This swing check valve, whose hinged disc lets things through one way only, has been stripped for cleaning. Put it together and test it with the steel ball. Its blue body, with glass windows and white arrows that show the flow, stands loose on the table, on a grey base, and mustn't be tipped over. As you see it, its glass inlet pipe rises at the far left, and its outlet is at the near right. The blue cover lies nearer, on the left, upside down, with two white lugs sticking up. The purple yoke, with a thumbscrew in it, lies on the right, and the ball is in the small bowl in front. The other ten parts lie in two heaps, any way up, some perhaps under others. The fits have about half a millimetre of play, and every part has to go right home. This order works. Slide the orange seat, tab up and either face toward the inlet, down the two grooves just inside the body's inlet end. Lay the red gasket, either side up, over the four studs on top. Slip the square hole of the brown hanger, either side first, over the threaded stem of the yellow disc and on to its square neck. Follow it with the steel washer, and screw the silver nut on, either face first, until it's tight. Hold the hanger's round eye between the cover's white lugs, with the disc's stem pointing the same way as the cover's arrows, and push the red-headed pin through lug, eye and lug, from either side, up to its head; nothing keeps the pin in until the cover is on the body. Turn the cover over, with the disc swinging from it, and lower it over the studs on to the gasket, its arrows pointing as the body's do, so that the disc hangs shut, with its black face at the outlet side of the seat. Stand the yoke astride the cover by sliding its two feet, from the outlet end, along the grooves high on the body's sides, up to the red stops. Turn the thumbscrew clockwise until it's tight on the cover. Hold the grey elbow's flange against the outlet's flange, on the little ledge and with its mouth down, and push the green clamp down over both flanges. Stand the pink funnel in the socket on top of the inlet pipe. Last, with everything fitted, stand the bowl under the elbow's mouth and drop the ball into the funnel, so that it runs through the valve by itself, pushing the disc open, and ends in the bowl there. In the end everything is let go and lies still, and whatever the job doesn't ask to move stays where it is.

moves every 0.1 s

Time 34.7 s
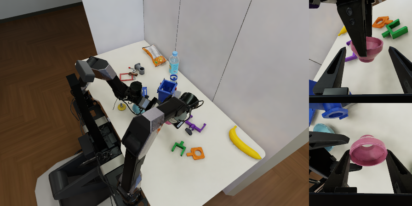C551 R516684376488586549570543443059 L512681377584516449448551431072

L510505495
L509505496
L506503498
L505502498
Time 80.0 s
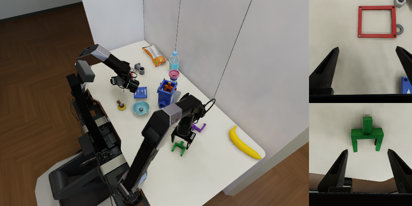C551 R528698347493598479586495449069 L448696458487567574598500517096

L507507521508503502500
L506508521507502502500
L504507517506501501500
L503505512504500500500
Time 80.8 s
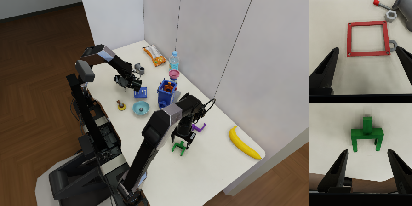C551 R528698347493598479586495449069 L451699468489558581599500513096

L501506507
L501506508502500500500
L501505507
L500504504
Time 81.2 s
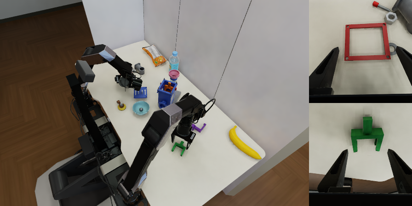C551 R528698347493598479586495449069 L451701470489557581599499513096

L500502502
hold
hold
hold
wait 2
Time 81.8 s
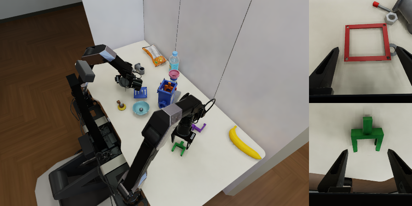C551 R528698347493598479586495449069 L451701470489557582599500514096

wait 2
L499505505503500499500
L499508508505499498500
L498508507504499499500
L498507506
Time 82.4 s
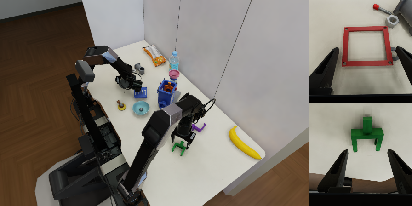C551 R528698347493598479586495449069 L451703473490552585599497514096

L498506506502500499500
L499505507
L499503504
L499502504
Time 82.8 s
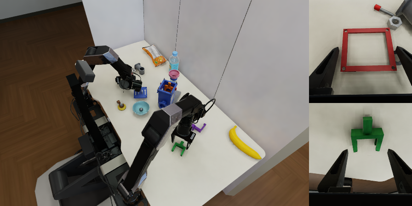C551 R528698347493598479586495449069 L451705475490551585599496514096

L499502505
L499503507
L499501504
hold
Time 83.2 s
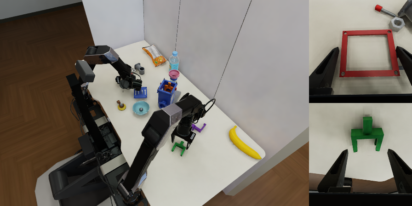C551 R528698347493598479586495449069 L450707477490551585599497514096

hold
hold
L500499500500500499460
L501499500500500499460
